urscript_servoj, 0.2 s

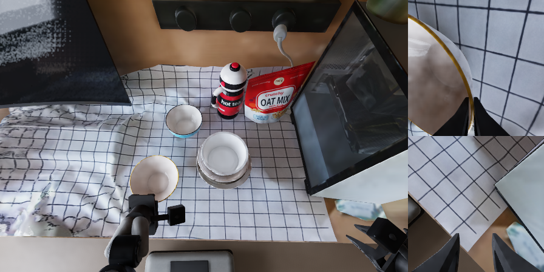R joints -7 116 -59 -109 41 -30 -10, 294 -445 151, 54 28 -79, 67 -72 21, 30. L joints 2 41 -62 -128 -78 64 -53, 393 68 65, 50 0 -86, -86 0 -50, 5. Torso joints 668. Base. Camera 287 -94 661, 48 0 -88, -2 -100 -1
servoj([-0.1257, 2.0230, -1.0210, -1.9081, 0.7219, -0.5209, -0.1829]) # right
rq_move(170) # right
servoj([0.0349, 0.7234, -1.0774, -2.2362, -1.3683, 1.1130, -0.9223]) # left
rq_move(241) # left
set_torso([0.668])
set_base([0.000, 0.000, 0.0000])

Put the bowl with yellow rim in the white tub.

rq_move(168) # right
servoj([-0.0170, 0.7472, -1.1362, -2.2900, -1.3996, 1.1707, -1.0059]) # left
rq_move(255) # left
set_base([0.000, 0.000, 0.0002])
